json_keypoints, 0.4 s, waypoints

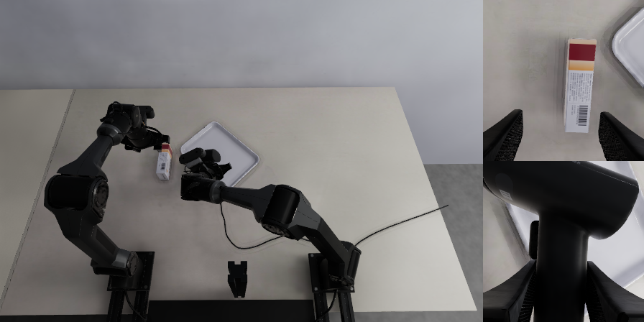R 304 74 80, 56 -9 -82, 31 -90 31, 36. L 363 275 145, 15 0 -99, 1 -100 0, 61. Camera -116 -29 956, 47 0 -88, 0 -100 0
{"right": {"points": [237.1, 85.0, 178.6, 295.4, 99.5, 71.0, 312.9, 49.0, 88.3]}, "left": {"points": [345.1, 275.2, 263.3, 363.2, 234.7, 144.5, 362.6, 316.1, 144.6]}}

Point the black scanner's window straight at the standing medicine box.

{"right": {"points": [238.5, 91.5, 173.7, 299.0, 94.1, 67.7, 313.6, 54.6, 84.7]}, "left": {"points": [345.3, 275.1, 263.1, 363.3, 234.2, 144.4, 362.6, 316.6, 144.4]}}
